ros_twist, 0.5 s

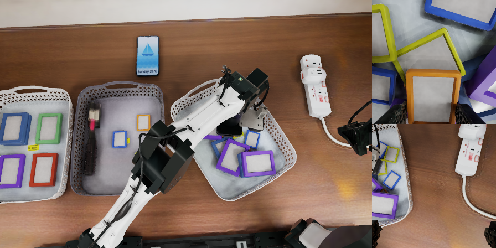R 241 -373 261, 53 23 -82, 25 -96 -11, 88. L 333 -100 39, 1 2 -100, -99 11 0, 38. Camera 16 28 905, 36 -1 -93, -4 -100 -1

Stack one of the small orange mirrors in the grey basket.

right_twist: {linear: {x: 0.000, y: 0.000, z: 0.000}, angular: {x: 0.00, y: 0.00, z: 0.00}}
right_gripper: {position: 0.088}
left_twist: {linear: {x: 0.002, y: 0.016, z: 0.102}, angular: {x: -0.11, y: -0.11, z: 0.07}}
left_gripper: {position: 0.000}
